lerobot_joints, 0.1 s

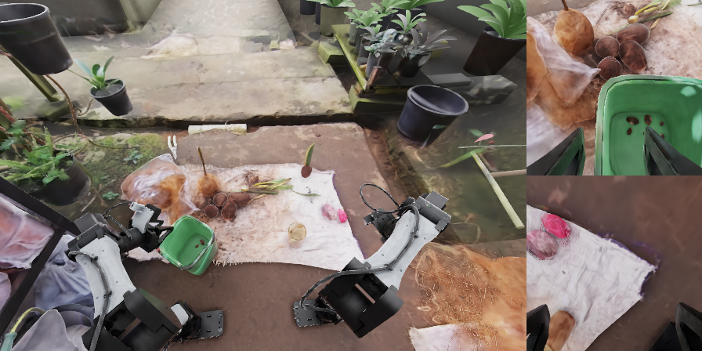R joints -56 77 74 -77 -12 12, 168 -409 185, 26 -3 -97, -89 -40 -23, 94. L joints 41 74 64 -67 49 69, 266 284 207, 61 -47 -64, -58 -82 5, 46. Camera -68 -32 842, 63 -4 -78, -9 -100 -3
{"right_j1.pos": -56.3, "right_j2.pos": 77.5, "right_j3.pos": 73.9, "right_j4.pos": -76.7, "right_j5.pos": -11.7, "right_j6.pos": 11.6, "right_grip.pos": 96, "left_j1.pos": 41.1, "left_j2.pos": 74.4, "left_j3.pos": 63.9, "left_j4.pos": -66.5, "left_j5.pos": 48.9, "left_j6.pos": 69.4, "left_grip.pos": 47}

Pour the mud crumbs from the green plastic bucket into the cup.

{"right_j1.pos": -61.1, "right_j2.pos": 74.7, "right_j3.pos": 74.7, "right_j4.pos": -66.1, "right_j5.pos": -2.1, "right_j6.pos": 2.3, "right_grip.pos": 96, "left_j1.pos": 41.4, "left_j2.pos": 74.8, "left_j3.pos": 64.1, "left_j4.pos": -67.1, "left_j5.pos": 49.8, "left_j6.pos": 69.9, "left_grip.pos": 47}
